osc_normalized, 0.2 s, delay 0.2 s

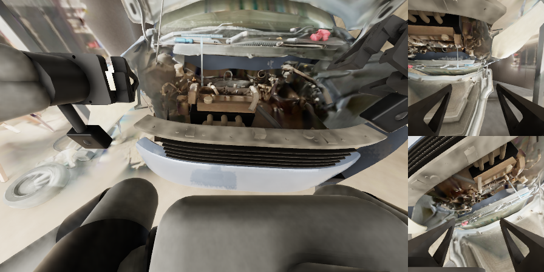R 326 -246 60, 79 3 -61, 27 88 39, 89. L 322 248 51, 93 -1 -38, 1 100 0, 89. Base. Camera 65 62 158, 68 -1 -73, 0 -100 1

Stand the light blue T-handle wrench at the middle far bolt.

[0.000, 0.000, 0.000, 0.000, 0.000, 0.000, -0.99, 0.000, 0.000, 0.000, 0.000, 0.000, 0.000, -0.98, 0.059, -0.024, 0.000]
